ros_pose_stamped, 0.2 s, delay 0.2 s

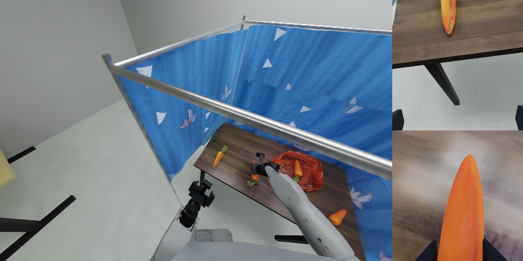R 490 -344 78, 40 -5 -91, -16 -99 -1, 33. L 360 11 127, 69 -39 -61, -57 -81 -12, 89. Base. Camera 158 62 861, 66 0 -75, 0 -100 0
right_pose: {position: {x: 0.4897, y: -0.3436, z: 0.0783}, orientation: {x: 0.975, y: -0.077, z: 0.208, w: 0.012}}
right_gripper: {position: 0.0334}
left_pose: {position: {x: 0.3601, y: 0.0106, z: 0.1274}, orientation: {x: 0.849, y: -0.295, z: 0.432, w: 0.079}}
left_gripper: {position: 0.0894}
base: {forward: 0.0000, left: 0.0000, turn_left: 0.000}

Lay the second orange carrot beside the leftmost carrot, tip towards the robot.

right_pose: {position: {x: 0.5111, y: -0.2970, z: 0.0974}, orientation: {x: 0.969, y: 0.090, z: 0.227, w: -0.035}}
right_gripper: {position: 0.0124}
left_pose: {position: {x: 0.3601, y: 0.0104, z: 0.1274}, orientation: {x: 0.849, y: -0.295, z: 0.432, w: 0.080}}
base: {forward: 0.0000, left: 0.0000, turn_left: -0.001}
